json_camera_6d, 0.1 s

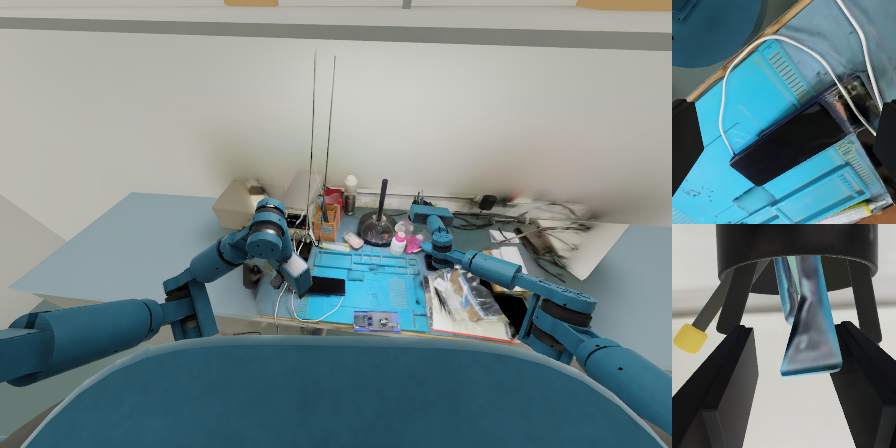R 377 -80 965, 17 -43 89, -98 -12 13, 30. L -123 177 661, 1 68 74, -72 -51 47, 72. Base. Head 0 48. Camera 782, -1 -68 -74
{"right": {"position": [0.377, -0.080, 0.965], "rotation": [-0.052, 0.895, 0.444, -0.984, -0.122, 0.130], "gripper": 0.030}, "left": {"position": [-0.123, 0.177, 0.661], "rotation": [-0.694, 0.537, -0.480, -0.720, -0.506, 0.475], "gripper": 0.072}, "base": [0.000, 0.000, 0.000], "head": [0.000, 0.839]}

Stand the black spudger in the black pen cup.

{"right": {"position": [0.373, -0.080, 0.959], "rotation": [-0.049, 0.897, 0.439, -0.985, -0.117, 0.129], "gripper": 0.029}, "left": {"position": [-0.123, 0.177, 0.661], "rotation": [-0.693, 0.538, -0.480, -0.721, -0.505, 0.475], "gripper": 0.072}, "base": [0.000, 0.000, 0.000], "head": [0.000, 0.837]}
